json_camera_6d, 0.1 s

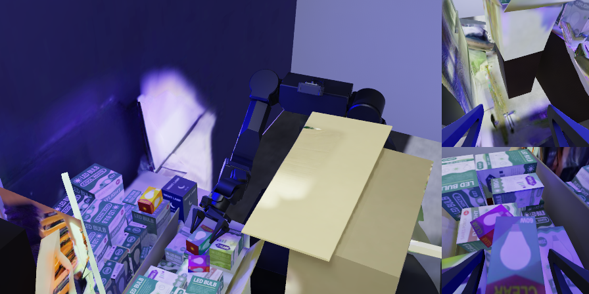R -59 280 1631, -50 83 -26, -81 -33 49, 74. L 316 192 1942, -65 72 -25, -68 -41 61, 74. Base. Camera 1427, 0 -83 -56
{"right": {"position": [-0.059, 0.280, 1.631], "rotation": [-0.315, -0.455, -0.833, -0.809, -0.330, 0.487], "gripper": 0.074}, "left": {"position": [0.316, 0.192, 1.942], "rotation": [-0.332, -0.568, -0.753, -0.682, -0.407, 0.608], "gripper": 0.074}, "base": [0.000, 0.000, 0.000]}

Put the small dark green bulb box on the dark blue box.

{"right": {"position": [-0.059, 0.279, 1.630], "rotation": [-0.314, -0.456, -0.833, -0.809, -0.330, 0.486], "gripper": 0.074}, "left": {"position": [0.316, 0.192, 1.942], "rotation": [-0.332, -0.568, -0.753, -0.682, -0.406, 0.608], "gripper": 0.075}, "base": [0.000, 0.000, 0.000]}
